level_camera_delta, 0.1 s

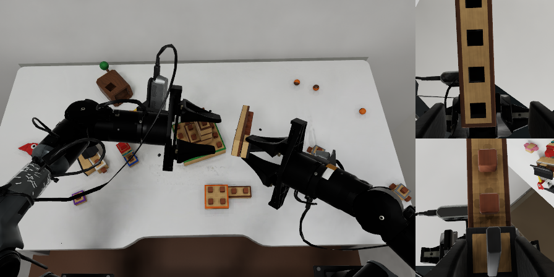R 72 511 230, -75 31 58, -14 79 -60, 30. L -2 510 260, 98 18 -2, 16 -80 57, 58. Camera 850, -1 90 44, 100 1 0

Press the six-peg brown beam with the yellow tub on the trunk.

R504494501503502502470 L504500499500502499501
